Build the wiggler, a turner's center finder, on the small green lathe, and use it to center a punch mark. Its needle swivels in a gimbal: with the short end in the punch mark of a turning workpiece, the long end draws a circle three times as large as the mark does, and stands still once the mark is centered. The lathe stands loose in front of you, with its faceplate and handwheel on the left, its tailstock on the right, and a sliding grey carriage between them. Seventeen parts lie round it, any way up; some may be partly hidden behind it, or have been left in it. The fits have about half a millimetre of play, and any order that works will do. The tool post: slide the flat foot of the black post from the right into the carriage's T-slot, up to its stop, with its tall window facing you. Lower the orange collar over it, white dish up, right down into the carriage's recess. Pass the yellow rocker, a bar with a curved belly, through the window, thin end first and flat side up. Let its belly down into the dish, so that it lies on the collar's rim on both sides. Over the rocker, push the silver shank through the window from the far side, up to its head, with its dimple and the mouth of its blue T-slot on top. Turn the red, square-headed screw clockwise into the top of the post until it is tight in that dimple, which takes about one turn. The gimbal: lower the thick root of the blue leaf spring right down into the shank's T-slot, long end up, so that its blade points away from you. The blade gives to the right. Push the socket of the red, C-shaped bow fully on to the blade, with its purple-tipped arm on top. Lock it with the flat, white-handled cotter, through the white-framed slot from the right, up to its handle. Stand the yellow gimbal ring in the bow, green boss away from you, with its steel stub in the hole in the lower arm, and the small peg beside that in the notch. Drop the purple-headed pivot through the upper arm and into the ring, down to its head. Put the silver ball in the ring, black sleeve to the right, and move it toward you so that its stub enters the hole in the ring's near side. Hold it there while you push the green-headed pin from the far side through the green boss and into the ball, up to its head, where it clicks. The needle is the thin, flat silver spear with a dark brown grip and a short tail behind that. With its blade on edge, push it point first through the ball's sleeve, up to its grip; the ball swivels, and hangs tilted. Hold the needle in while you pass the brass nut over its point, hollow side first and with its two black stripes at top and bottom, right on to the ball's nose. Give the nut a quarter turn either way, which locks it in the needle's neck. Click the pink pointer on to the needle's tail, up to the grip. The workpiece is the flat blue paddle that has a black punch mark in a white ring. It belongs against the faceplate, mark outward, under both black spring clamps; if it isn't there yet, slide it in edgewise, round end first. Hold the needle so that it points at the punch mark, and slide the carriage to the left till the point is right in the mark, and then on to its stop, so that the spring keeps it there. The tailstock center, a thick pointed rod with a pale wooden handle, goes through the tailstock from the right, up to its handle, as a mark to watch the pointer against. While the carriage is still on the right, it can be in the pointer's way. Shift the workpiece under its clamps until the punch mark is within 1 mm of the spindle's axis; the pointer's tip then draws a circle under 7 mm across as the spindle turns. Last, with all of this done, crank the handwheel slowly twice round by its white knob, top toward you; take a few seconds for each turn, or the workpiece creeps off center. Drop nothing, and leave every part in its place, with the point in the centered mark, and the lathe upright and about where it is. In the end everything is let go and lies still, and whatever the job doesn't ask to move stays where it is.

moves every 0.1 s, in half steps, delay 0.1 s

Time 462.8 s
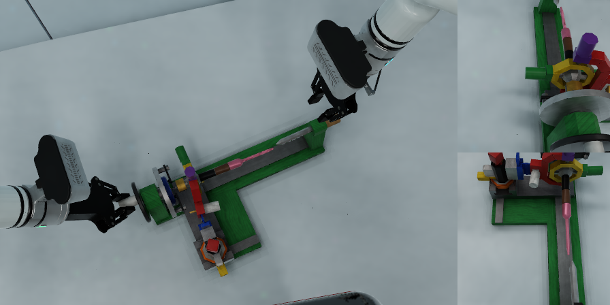C574 R533720331471594484461504592027e589630303 L454740297555582516539491408017e406652234

L503498492
L503498492
L503498494
L502496498
L500496498
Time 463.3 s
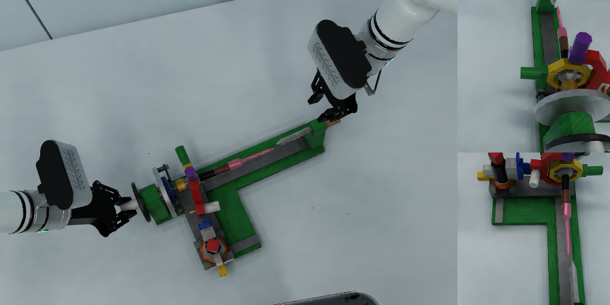C574 R533720331471594484461504592027e589630303 L455740296555582516539492408017e406652232

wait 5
L503502494
L506506491
L506508487
L508510487
L506512489
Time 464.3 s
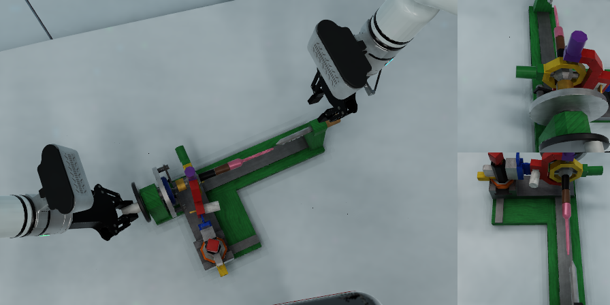C574 R533720331471594484461504592027e589630303 L456741294555582516539491408017e406653231

L506514489
L506514491
L505516493
L503516494
L503516496
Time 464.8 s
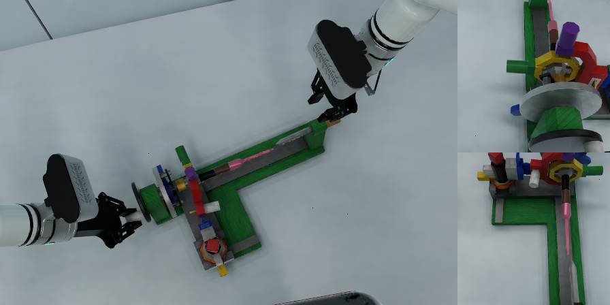C574 R533720331471594484461504592027e589630303 L457744291555582515539491408017e406654229

L502518500
L502518500
L499516504
L499516506
L499516508
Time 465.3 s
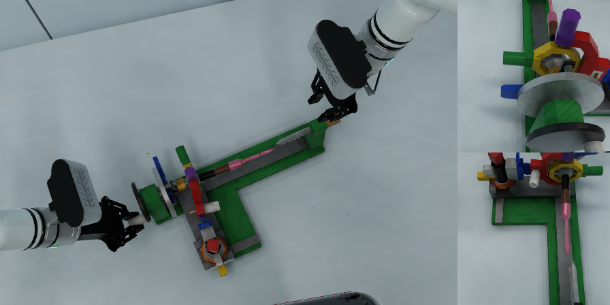C574 R533720331471594484461504592027e589630303 L457747291555582515539491408017e407656229

L498516510
L496514512
L496512512
L496510514
L495510515
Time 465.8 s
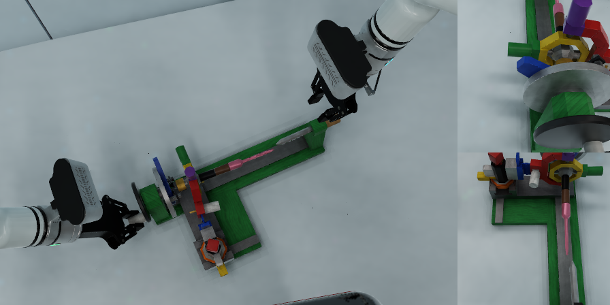C574 R533720331471594484461504592027e589630303 L456751292555582515539491408017e410658232

L495508517
L495506517
L493504519
L493502519
L493498519
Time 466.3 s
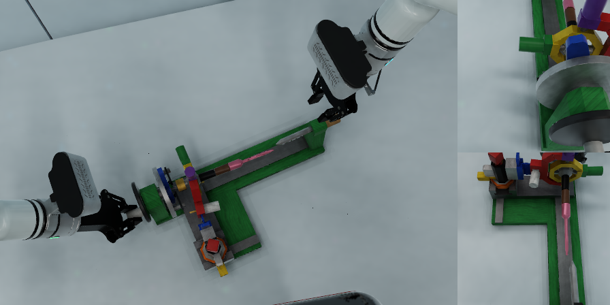C574 R533720331471594484461504592027e589630303 L455753295555582515539491408017e412659236

L493496521
L492494523
L492492523
L496492514
L499492506
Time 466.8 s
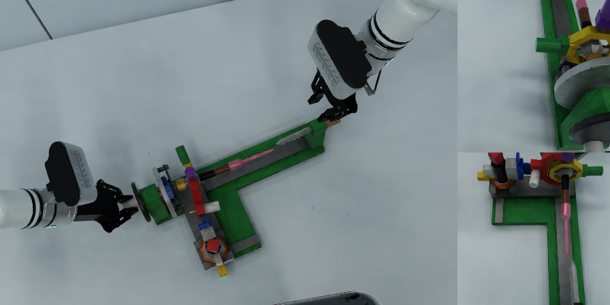C574 R533720331471594484461504592027e589630303 L453753299555582516539492408017e414659239

L499492506
L499492506
L499490506
L499488508
L499490504
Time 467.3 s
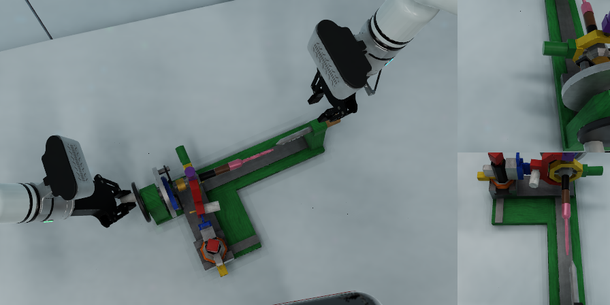C574 R533720331471594484461504592027e589630303 L452752301555582516539492408017e414658241

L502496500
hold
hold
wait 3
L502498498500500498518
L502498498500500498518
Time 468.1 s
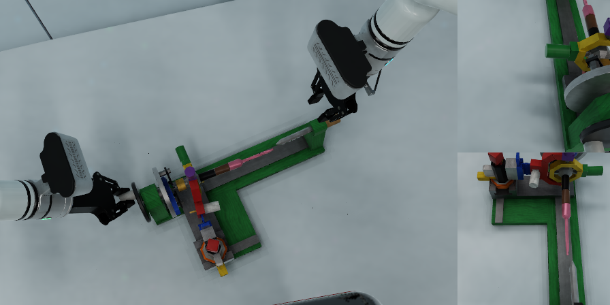C574 R533720331471594484461504592027e589630303 L452751302555582516539492408019e414658241

L500500498500498500514
L495504503
L492504501
L494502501
L496500501
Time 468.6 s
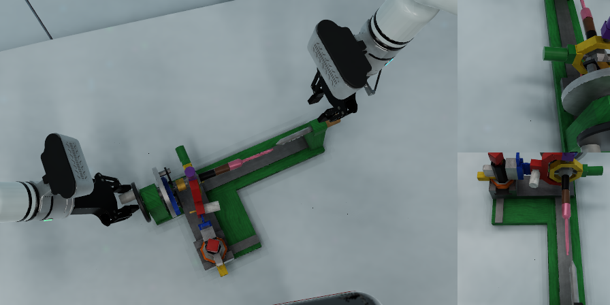C574 R533720331471594484461504592027e589630303 L453751302556582516539491408033e413657240

L484482497
L475464494
L465448492
L467440491
L465420492
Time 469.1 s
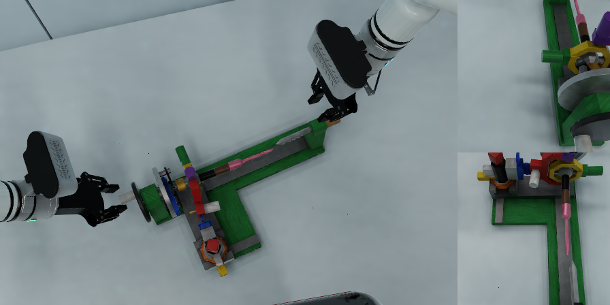C574 R533720331471594484461504592027e589630303 L447741300555582516539492408033e409652238

L463402490
L474438496
L488484498
hold
hold
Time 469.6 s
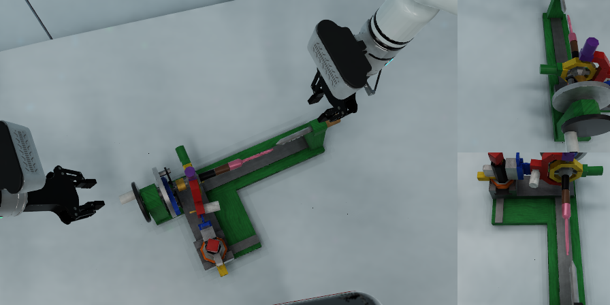C574 R533720331471594484461504592027e589630303 L442729299555582517540492409033e403645234

hold
hold
hold
hold
hold
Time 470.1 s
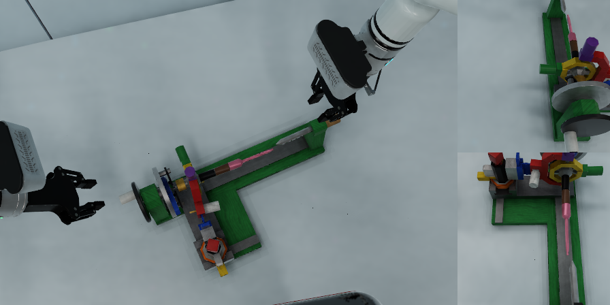C574 R533720331471594484461504592027e589630303 L442729299555582517540492409033e403645234

hold
hold
hold
hold
hold
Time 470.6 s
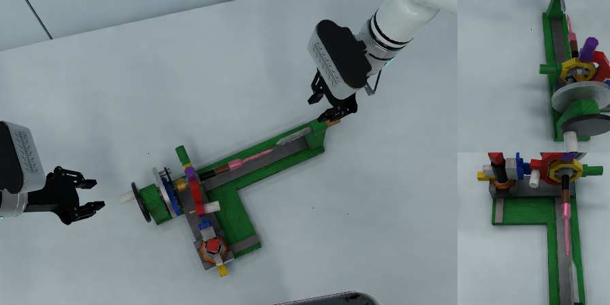C574 R533720331471594484461504592027e589630303 L443729299555582517540492409033e403645234

done
